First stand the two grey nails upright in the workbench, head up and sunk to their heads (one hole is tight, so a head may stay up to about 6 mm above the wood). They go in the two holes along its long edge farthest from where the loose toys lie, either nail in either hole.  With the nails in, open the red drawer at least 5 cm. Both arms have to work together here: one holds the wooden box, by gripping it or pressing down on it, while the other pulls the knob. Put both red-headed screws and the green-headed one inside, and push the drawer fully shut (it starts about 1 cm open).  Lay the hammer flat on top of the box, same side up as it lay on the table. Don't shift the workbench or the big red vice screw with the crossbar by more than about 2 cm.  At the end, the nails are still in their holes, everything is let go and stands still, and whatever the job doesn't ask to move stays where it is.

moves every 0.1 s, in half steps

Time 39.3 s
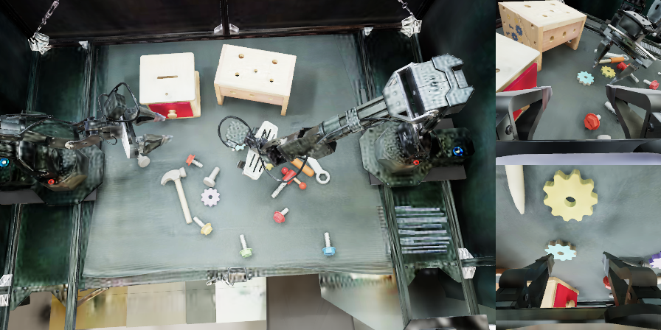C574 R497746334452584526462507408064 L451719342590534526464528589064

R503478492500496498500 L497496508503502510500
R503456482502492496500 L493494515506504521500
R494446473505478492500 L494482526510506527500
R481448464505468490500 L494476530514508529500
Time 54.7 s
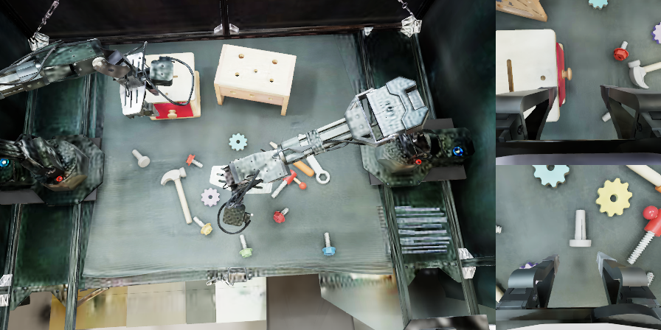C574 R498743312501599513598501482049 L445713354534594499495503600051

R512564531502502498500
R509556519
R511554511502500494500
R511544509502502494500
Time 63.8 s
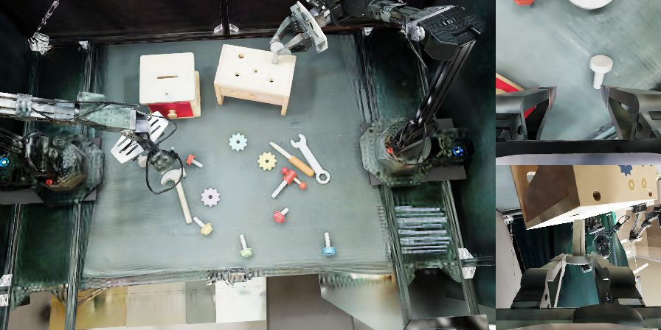C574 R517708393412521457540480410031 L432738333490599507570502572051

R503526512 L479538454
R505524516 L480546452498500500500
R505524518 L483556463
R505522518 L488562479
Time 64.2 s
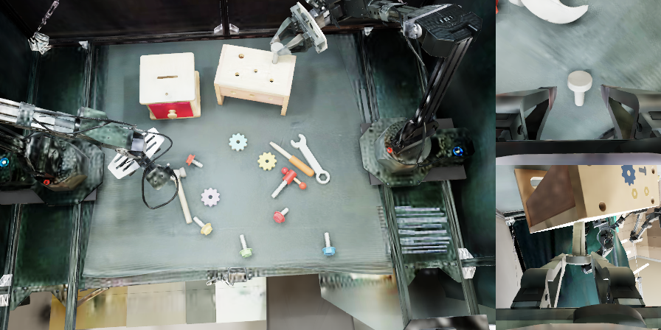C574 R518710394412521456540480411031 L429746326490599507570502571051

R502522504506500498490 L492550495
R500522496514502495490 L496536502
R501522490521502494490 L498522502
R499522484521502494490 L498512504
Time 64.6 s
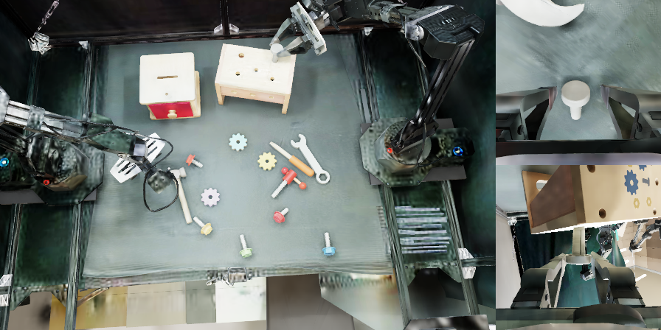C574 R518711394413526459540489409031 L428752325490599506570502572051

R499522484521502494490 L498506504502498500460
R499522482521502492490 L498502504502498500460
R499518486513500493490 L498502504500500500462
R501514490 L500502502500500500468
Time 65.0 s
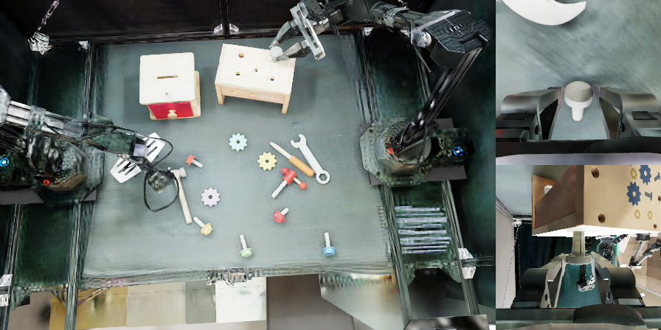C574 R517713392413534464538500408031 L428752326490599507569502572032

R501512492 L500502502500500500468
R501512492 L498502502500500500468
R501512492
R501512492
R501510492 L502474504
R501510492 L508450505
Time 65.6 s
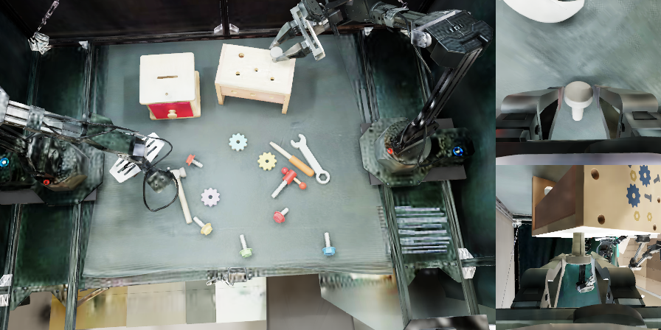C574 R517713392413535464538501408031 L427751326489599507569502572032

R501510492 L512442505
R501512492 L518446505
R500508494 L519452507498500496490
R500510494 L521458510
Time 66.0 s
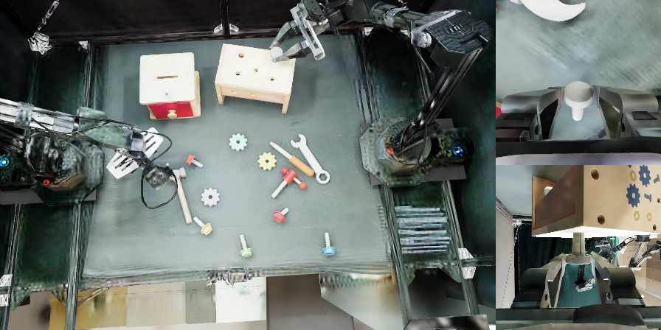C574 R517713392413535464538501408031 L429743326489599507570503571032

R500510494494500500490 L521464510
R501510492 L519470509
R500510494 L515472507
R501510492 L515474507
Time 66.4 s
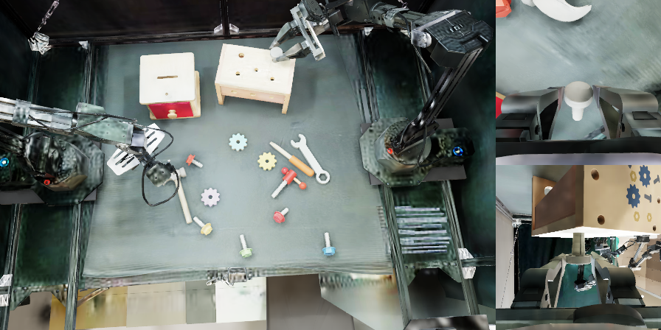C574 R517713392413535464539501408031 L430739327489599507570503571032

R500510494494500500490 L517474507
R500508494 L517474507
R500510494 L514478507
R500510494494500500490 L512484507
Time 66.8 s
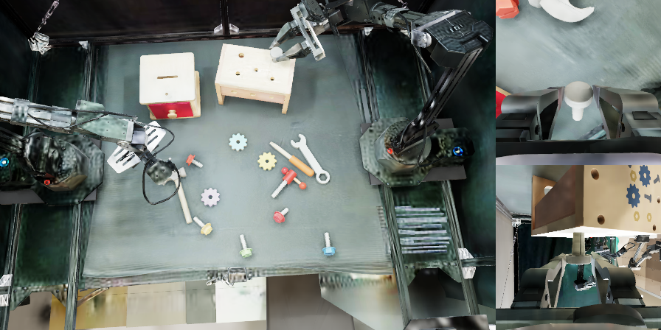C574 R517713392413534464539501408031 L431737328489599507570503571032

R500512496494502498490 L512488505
R500510496494502498490 L512488505
R501510492494500500490 L510490505
R500510494494500500490 L510490503
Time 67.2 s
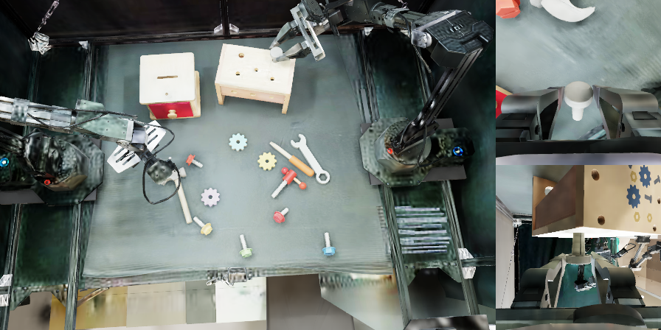C574 R517713392413535464538502408031 L431737328489599507570503571032

R500510494492500499490 L510490505
R500510494494500498490 L510490503
R500510494494500498490 L510490503
R500508494 L510490505
R500508494494500500490 L510490503
R500510494494500500490 L510490503
R500510494494500500490 L510490505
R500510494492500499490 L510490503
R500510494492500497490 L510490503
R500510494492500497490 L510490503
R500510494494500500490 L510490503
R500512494494500498490 L510490503
R500512494494500498490 L508492505
R500512494494500498490 L506494504
R500510494494500500490 L506494502
R500510496494500500490 L506494502
R500510494492500499490 L506494502
R500510494494500500490 L506494502
R500510496494500498490 L506494502
R500510494494500498490 L506494502
R500510494494500500490 L506494502
R500510496494500500490 L506494502
R500510496494500500490 L506494502
R500510494492500497490 L506494502
R500510494492500497490 L506494502
R498510494494500500490 L506494502
R500510494494500500490 L506494502
R500510496494500500490 L506494502
R500512494494500498490 L506494502
R500510494494500498490 L506494502
R500512494494500498490 L506494502
R500510494494500500490 L506494502
R500510494494500500490 L506494502
R500526496494500500490 L506494502
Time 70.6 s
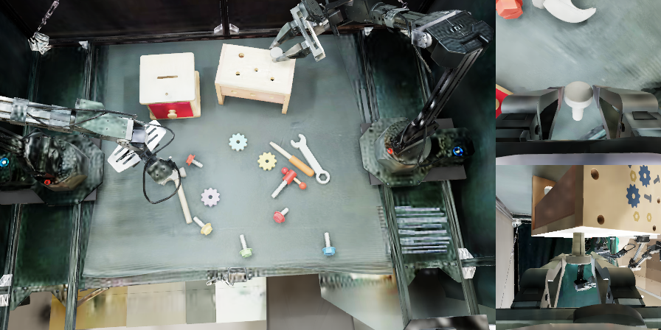C574 R517713392413534464539502408031 L432736328490599507570502571032

R500544494494500498490 L506494502
R500554494492502497490 L506494502
R500556494490502497490 L506494502
R500552494490500497490 L506494502
